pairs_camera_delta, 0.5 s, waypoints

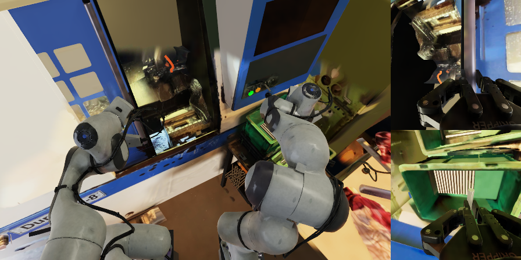R 436 -60 1068, 10 22 97, -85 53 -4, 11. L -263 -74 877, 8 -27 96, -99 12 11, 24. Camera 1164, -3 -55 -83

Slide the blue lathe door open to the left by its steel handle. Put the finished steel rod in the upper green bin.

R: position x=+16 y=-9 z=+8 rotation rx=-1.2 ry=-1.4 rz=+0.2 grip=-11 | L: position x=-32 y=+12 z=-7 rotation rx=-0.7 ry=-2.1 rz=-1.0 grip=-24
